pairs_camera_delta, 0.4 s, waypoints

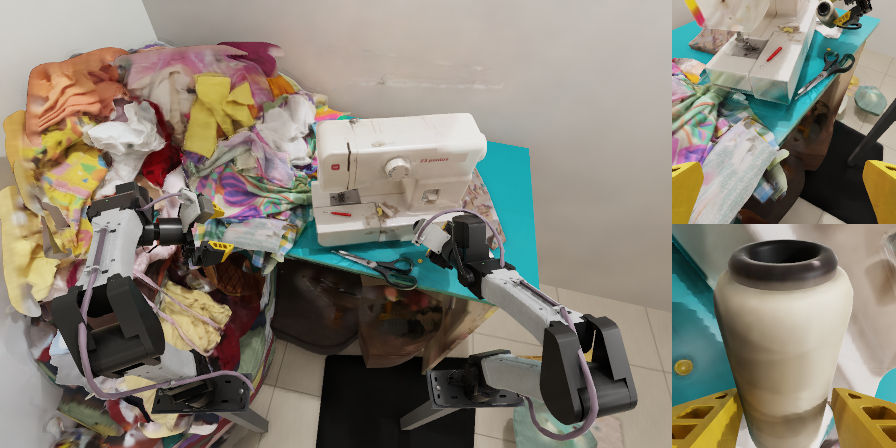R 270 37 927, -7 -26 96, 48 -85 -20, 49. L -250 13 793, 82 -2 57, 38 77 -52, 92. Camera 888, 2 -56 -83

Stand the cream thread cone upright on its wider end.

R: position x=-1 y=+9 z=+8 rotation rx=+3.9 ry=-12.9 rz=+18.0 grip=-42 | L: position x=+0 y=+0 z=+0 rotation rx=+0.0 ry=+0.0 rz=+0.1 grip=+1
